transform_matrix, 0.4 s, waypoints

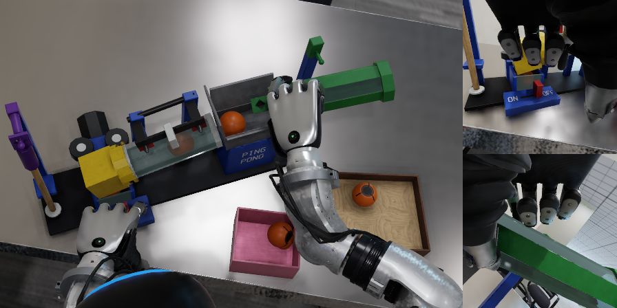R 362 -284 181, 58 -32 -75, -79 0 -62, 46, tips 8 -74 140, 8 -138 138, 15 -88 86, 26 -93 78, 38 -100 70. L 269 -23 79, -4 -42 -91, 96 -25 7, 64, tips -2 65 132, -2 151 131, 11 95 81, 26 99 78, 41 103 69. Camera 2 12 865, 40 -24 -89, -34 -94 9
right matrix: -0.202 -0.786 0.584 0.362 -0.947 0.005 -0.321 -0.284 0.250 -0.618 -0.745 0.181; gripper: 0.046; thumb: 0.008 -0.074 0.140; index: 0.008 -0.138 0.138; middle: 0.015 -0.088 0.086; ring: 0.026 -0.093 0.078; little: 0.038 -0.100 0.070
left matrix: 0.260 0.965 -0.040 0.269 0.872 -0.252 -0.420 -0.023 -0.415 0.074 -0.907 0.079; gripper: 0.064; thumb: -0.002 0.065 0.132; index: -0.002 0.151 0.131; middle: 0.011 0.095 0.081; ring: 0.026 0.099 0.078; little: 0.041 0.103 0.069

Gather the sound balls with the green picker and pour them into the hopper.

right matrix: -0.209 -0.773 0.599 0.364 -0.941 -0.006 -0.337 -0.283 0.264 -0.635 -0.726 0.187; gripper: 0.000; thumb: 0.007 -0.073 0.140; index: 0.008 -0.137 0.137
left matrix: 0.261 0.965 -0.038 0.269 0.871 -0.252 -0.421 -0.024 -0.416 0.076 -0.906 0.079; gripper: 0.066; thumb: -0.002 0.066 0.132
